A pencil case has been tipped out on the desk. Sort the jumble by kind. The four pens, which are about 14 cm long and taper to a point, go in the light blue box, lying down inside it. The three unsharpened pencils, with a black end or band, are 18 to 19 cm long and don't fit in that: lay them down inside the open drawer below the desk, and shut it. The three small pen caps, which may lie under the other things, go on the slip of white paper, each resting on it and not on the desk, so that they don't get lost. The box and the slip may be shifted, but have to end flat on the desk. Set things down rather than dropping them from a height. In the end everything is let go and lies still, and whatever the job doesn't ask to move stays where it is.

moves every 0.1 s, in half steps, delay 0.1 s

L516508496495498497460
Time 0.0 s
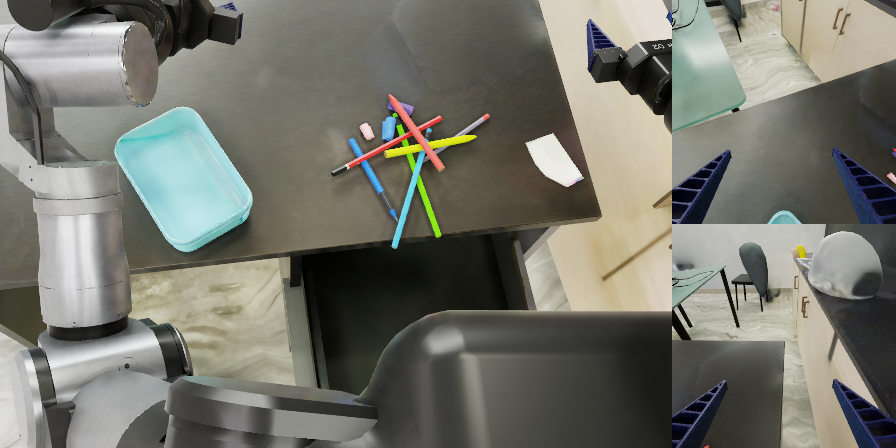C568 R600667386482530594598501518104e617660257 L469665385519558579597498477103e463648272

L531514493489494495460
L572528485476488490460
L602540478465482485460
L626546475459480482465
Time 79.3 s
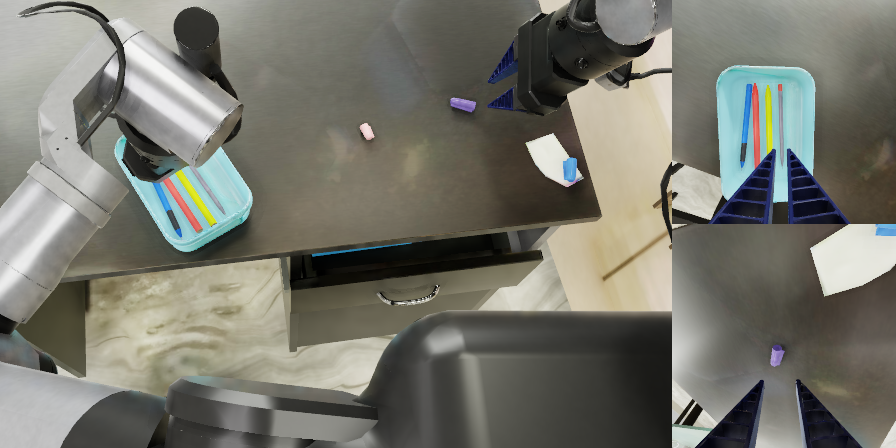C568 R565698376475595520491518402033e617633305 L468693347491594532581488558013e441628270

R490500508494524507500
R495500503497510503500
hold
hold
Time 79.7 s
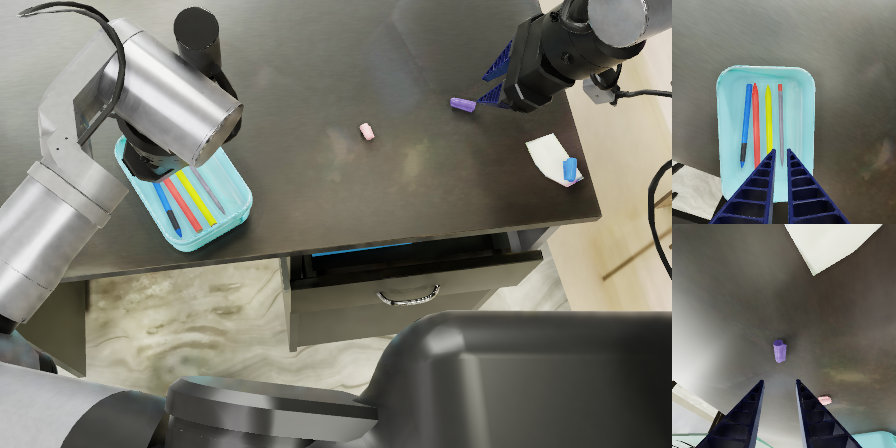C568 R563698377474594520475514404033e615634304 L468693347491594532581488558013e441628270

hold
R497510503
R494522507
R490544508
R485556511
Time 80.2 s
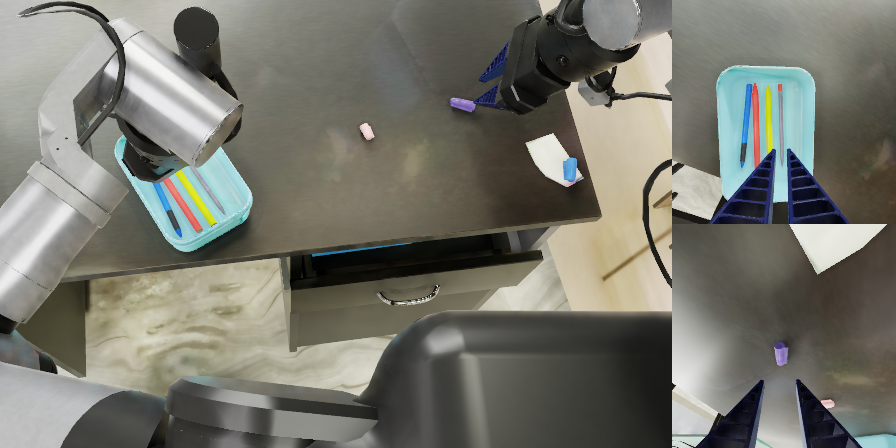C568 R562701379474594521475514404033e613634305 L468693347491594532581488558013e441628270

R488552507
R492538506
R495524505
R495518503
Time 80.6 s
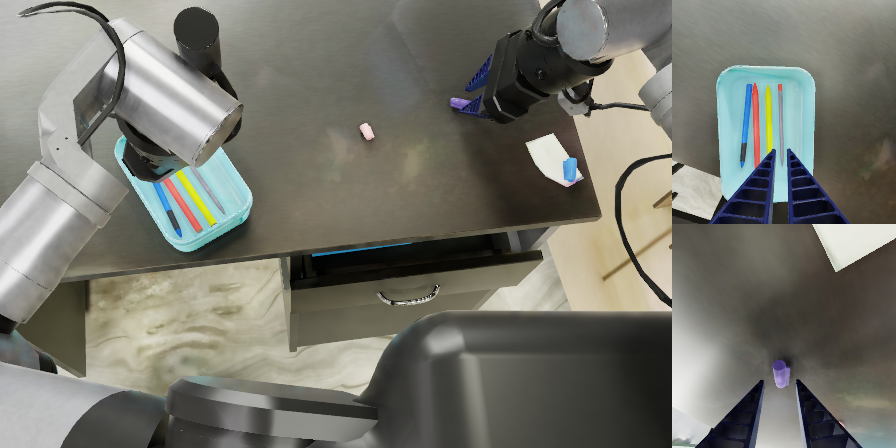C568 R560710380474594521475514404033e608634306 L468693347491594532581488558013e441628270

R498510501500500500467
R498504500500502500467
R498502500500500500482e507494504
R499502498500500500486e507494504
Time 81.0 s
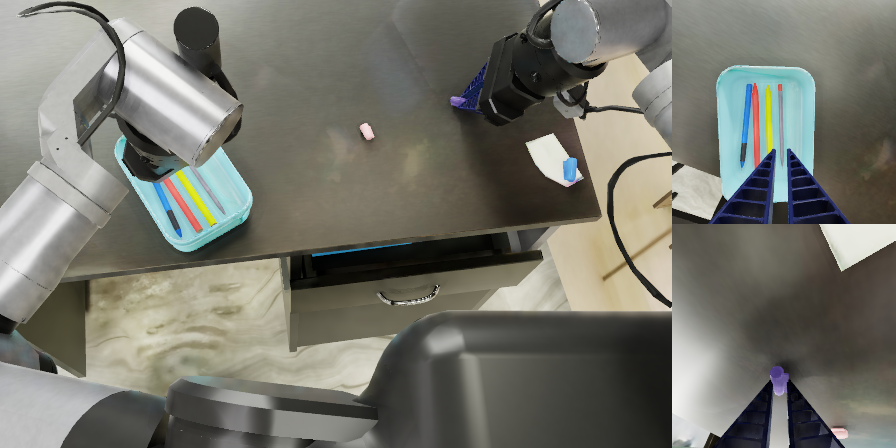C568 R559712381473594521474514404015e606633306 L468693347491594532581488558013e441628270

R504502499500500498486
R502500500500500500486
hold
hold
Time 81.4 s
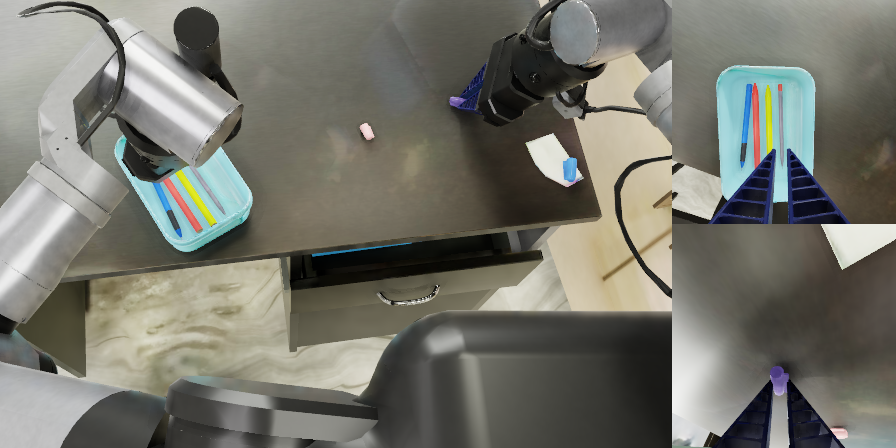C568 R559712381474594521474514404015e607633306 L468693347491594532581488558013e441628270

hold
hold
R500486500
R502472500
